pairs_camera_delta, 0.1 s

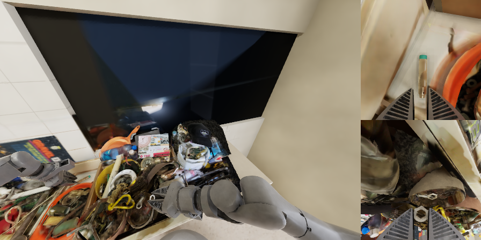R -120 340 450, -75 38 54, -31 52 -79, 23. L -683 393 667, -3 66 75, 62 61 -50, 22. Base. Camera 711, 0 -86 -50

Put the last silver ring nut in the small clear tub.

R: position x=-4 y=+4 z=+5 rotation rx=-0.3 ry=+0.7 rz=-1.2 grip=-5 | L: position x=-1 y=-4 z=-8 rotation rx=-0.3 ry=+0.0 rz=+0.2 grip=+1 | base forward=+0 left=+0 turn_left=+0.0
